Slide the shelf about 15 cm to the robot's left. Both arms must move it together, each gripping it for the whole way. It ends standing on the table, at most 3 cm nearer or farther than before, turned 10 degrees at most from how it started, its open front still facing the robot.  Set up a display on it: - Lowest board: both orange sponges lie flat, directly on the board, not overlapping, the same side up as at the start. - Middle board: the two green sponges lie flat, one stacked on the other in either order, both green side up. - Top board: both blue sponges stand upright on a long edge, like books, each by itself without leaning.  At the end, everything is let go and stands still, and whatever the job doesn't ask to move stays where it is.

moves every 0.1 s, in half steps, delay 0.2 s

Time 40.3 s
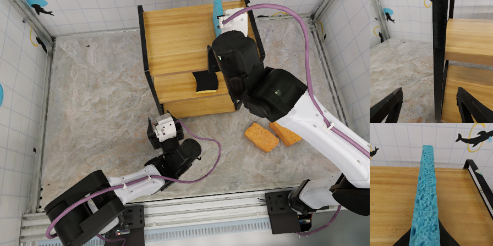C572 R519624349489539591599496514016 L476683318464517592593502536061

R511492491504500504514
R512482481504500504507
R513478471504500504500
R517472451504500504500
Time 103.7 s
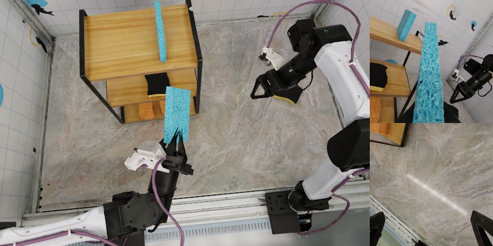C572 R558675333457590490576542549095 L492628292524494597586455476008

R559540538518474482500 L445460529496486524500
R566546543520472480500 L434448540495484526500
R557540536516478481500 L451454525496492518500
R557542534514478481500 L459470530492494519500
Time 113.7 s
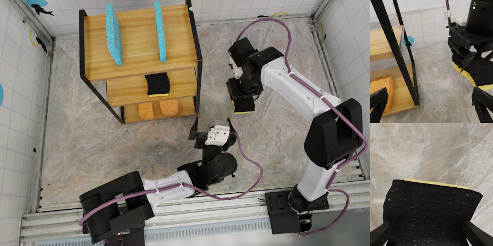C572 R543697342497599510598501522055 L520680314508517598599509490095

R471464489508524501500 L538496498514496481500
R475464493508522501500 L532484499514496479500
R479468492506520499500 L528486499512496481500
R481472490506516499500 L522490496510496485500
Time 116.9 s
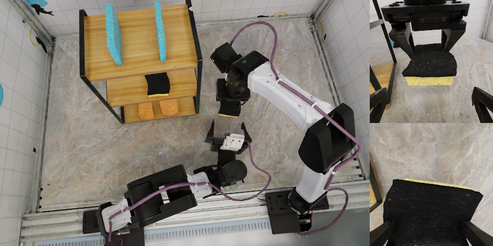C572 R534693338499599514600501500055 L533689314512508599599505488095

hold
L500504500
L498506500
L500506500
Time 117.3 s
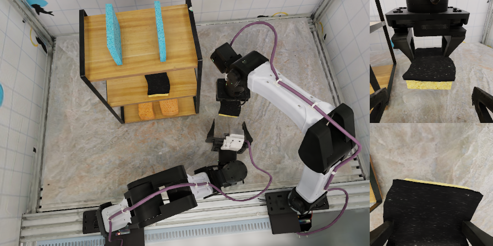C572 R534693338500599514600500500055 L533688314511506599599502489095

L500506500
L500506500
L498506500
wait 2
L503506512498506502500
L506508525498510502500
L511510535496516502500
L514512546496520502500
L515510554496516502500
L519508556498514502500
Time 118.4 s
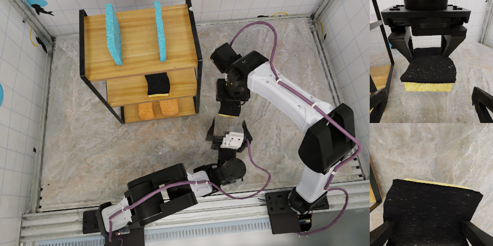C572 R534693338500599514600500500055 L534689316513507599599502486095

L521504550498512502500
L518506542498510504500
L513508527497510506500
L510512517497508508500
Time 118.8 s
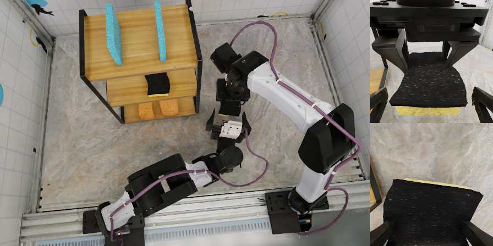C572 R534693338500599514600500500055 L535689324516507598599499484095

L507514513497508508460
L507512513497506508460
L505510513497506508473
L505508511497506508492
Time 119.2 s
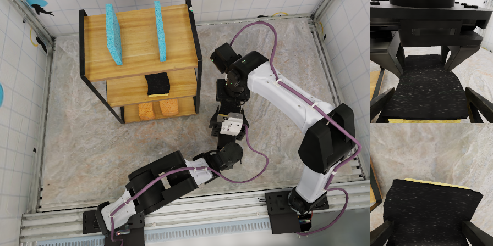C572 R534693338500599515600500500055 L536689326518507598598499482067

L505508511497506508493
L505508511497506508493
R496498500500500502540 L505508511497506508493
R496496500500500502540 L505508509497506508490
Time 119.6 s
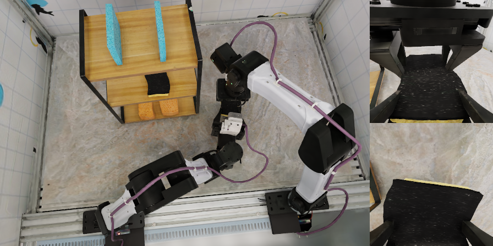C572 R534693338501599515600499500055 L536689326518507598598499482056

R496492498500500502523 L503508508497504508504
R498488498 L502508504499502506500
R501472492 L502506500499502506500
R501454488 L502506500499502506490
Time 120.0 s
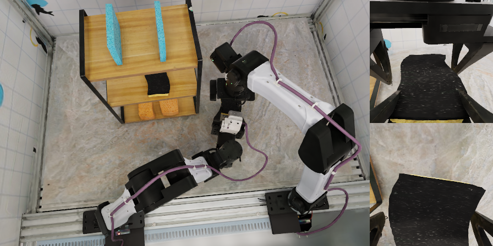C572 R534692338500599515600500500095 L536689327519508598598499481056

R502432484 L502504500
R502414478 L502504500500502504504
R506434478 L500504502
R515446469 L486492477500500504500
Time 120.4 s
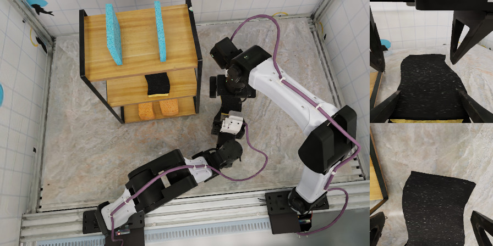C572 R533685339500599516600500500095 L536689327520508598598500480056

R524454462494502497500 L472480453500498504500
R521458468 L471478451
R521454472 L462454438504494500500
R523456472 L456436433506492497500
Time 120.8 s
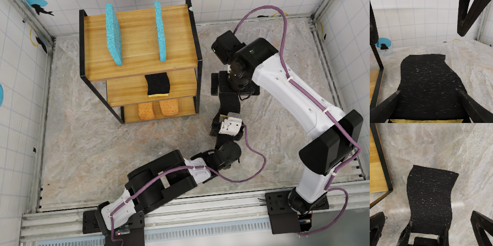C572 R534678336501599515600500500095 L535691325520510597598503479056

R527460470 L441434426506490499500
R522468478 L451446445506490499500
R524474476 L445446448506488499500
R528478477 L437450448506486501500
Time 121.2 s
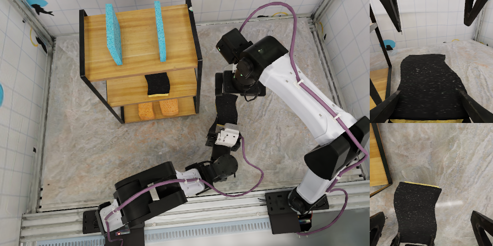C572 R536672333500599515600500499095 L531685315521509597598504479056

R535478473 L426444436506486501500
R531486475 L442450452504488498500
R535494471 L434452459504486500500
R541500472494500497500 L421458464504486504500
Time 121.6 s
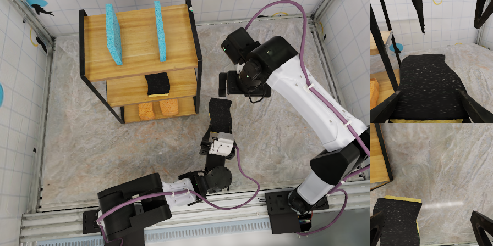C572 R538668330499599517600501499095 L524679307518506598598503482056

R547502468494500497500 L408458457503484506500
R541498476 L429464465503488506500
R541498476 L428464477501486506500
R541502474 L417470484501486508500
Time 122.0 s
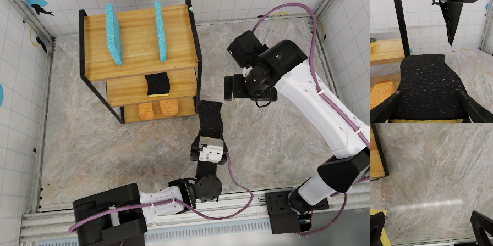C572 R542666327500599517600501499095 L516671302514503599599502486056

R545508468494496499500 L401466486501486510500
R536506477 L421474488501488508500
R536506477 L423478505501488508500
R537508475 L420484520499486512500
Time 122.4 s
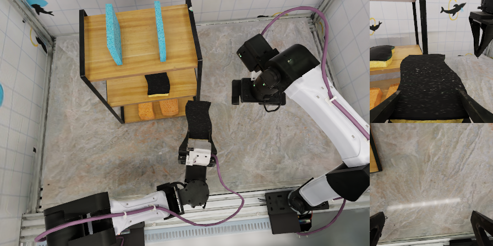C572 R547665323500599516600500498095 L507664300510501599599500490056

R543510470 L407482529499486512500
R541508472 L416480542499488510500
R539510474 L431488552497494510500
R539512474 L442500561495498512500
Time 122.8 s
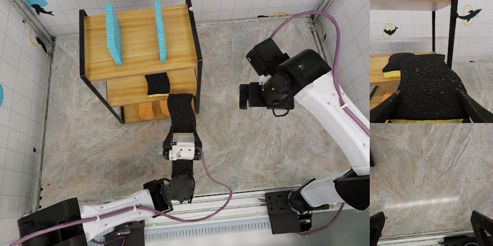C572 R552665320501599516600499499095 L495658304501500600600499499056

R526512482 L466506537495504512500
R524512484 L478502542495508508500
R524514484 L483500553494508503500
R528516483 L475494566494504501500
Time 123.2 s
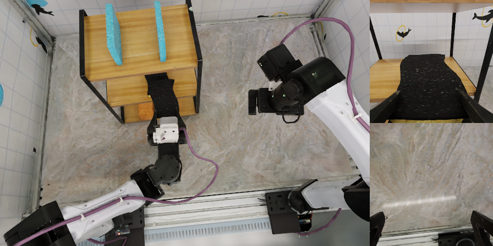C572 R557665316502599515600499499095 L485657314495501600600502505056

R521512488 L487492553496506500500
R515510491 L502498544496510498500
R513512493 L504504539494510497500
R513514493 L500502538496506496500
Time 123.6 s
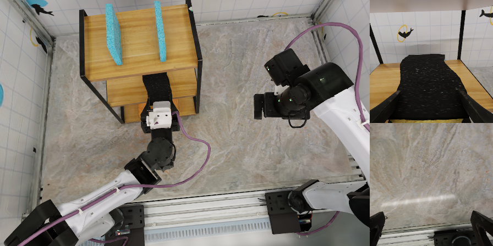C572 R561666313502599515600498499095 L480656323494503600600504506056

R511512495 L501496532497506494500
R509512495 L501496526499506494500
R506512497 L502494522499504494500
R506512497 L500494518498504496500
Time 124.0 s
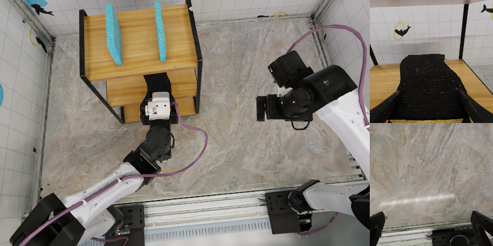C572 R562667312502599514600498499095 L479658329495506600600504505056

R506510499 L500494516
R506510501 L498494516
R506510501 L498494518
R504512500 L499494512
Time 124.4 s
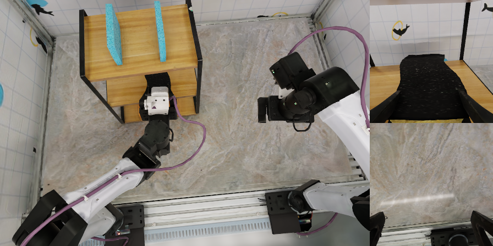C572 R563667311502599514600498499095 L479658332496507600600504504056

R502512500 L501492506501502494500
R502510500 L502490502501502494500
R502510502 L502490500501502494500
R502510502 L502490500
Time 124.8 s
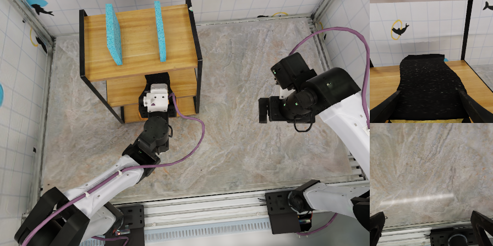C572 R564667311502599514600498499095 L478658334496507600600504503056

R502510502 L500492500
R502510502 L500490500
R500510502 L500490500
R500508504 L500490500
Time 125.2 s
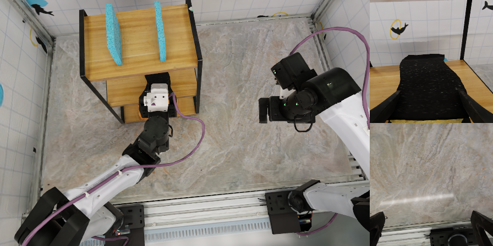C572 R564667311502599514600498499095 L478658334497508600600504503056

R495504506 L500490500
R495502506 L500490500
R497502506 L500490500
R498502504 L498490500
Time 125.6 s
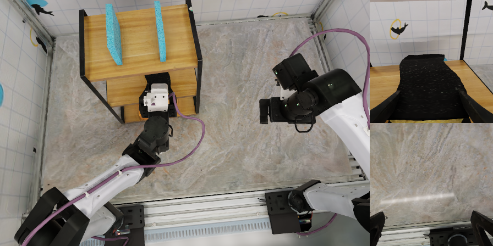C572 R564668310501599513600499500095 L479658334497508600600503503056

R498502504 L498492500
R498502504 L498492498
R498502504 L498492498
R498504504 L498492498
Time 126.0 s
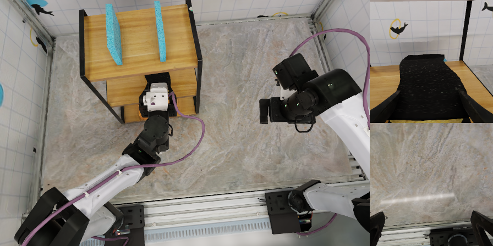C572 R564668310501599514600499500095 L479658335497508600600502503056

R498502504 L498492498
R500502504 L498492498
R500500504 L498492498
L498492498
L498492498
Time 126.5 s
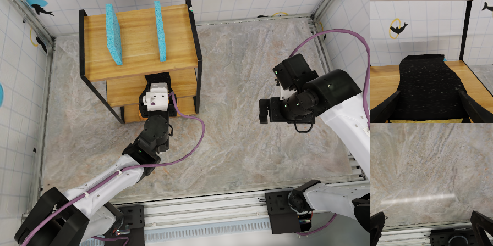C572 R564668311500599514600500500095 L479658335497508600600502503056

L498492498
L498496500
L498502502
L497510506504502498500
L497520510504504498500
L497526512504506498500
L499538510502508500500
L500540504500506502500
L502538500
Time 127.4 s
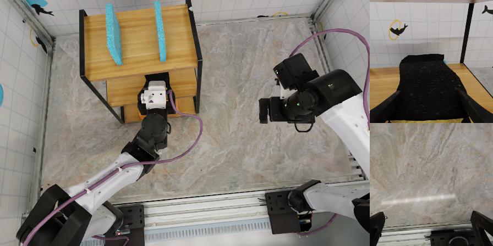C572 R564668311500599514600500500095 L478658337498506600600500502056

L502532496
L500530496
L498528496
L498528496
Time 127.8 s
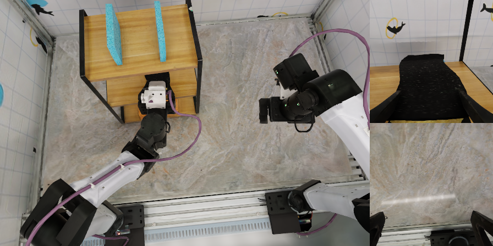C572 R564668311500599514600500500095 L478660338500506600600500500056

L497530494500502504537
L497530494500502504537
L497532494498502504522
L498532496
